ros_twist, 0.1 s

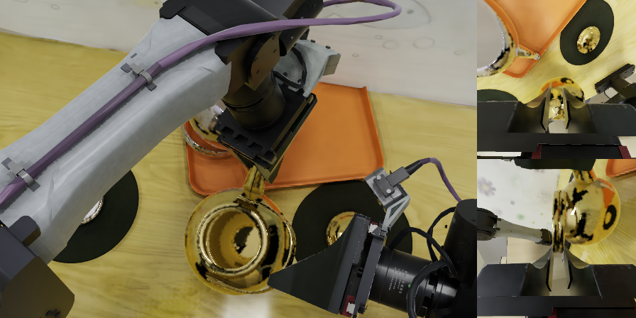R 178 -66 167, 27 93 -23, 17 -29 -94, 19. L 312 -34 146, -1 -32 -95, -52 -81 28, 23. Camera 100 -23 699, 37 4 -93, 10 -100 0

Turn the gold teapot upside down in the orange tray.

right_twist: {linear: {x: -0.013, y: -0.002, z: -0.008}, angular: {x: -0.04, y: -0.15, z: 0.09}}
right_gripper: {position: 0.000}
left_twist: {linear: {x: -0.018, y: 0.010, z: 0.005}, angular: {x: 0.08, y: 0.09, z: 0.05}}
left_gripper: {position: 0.000}
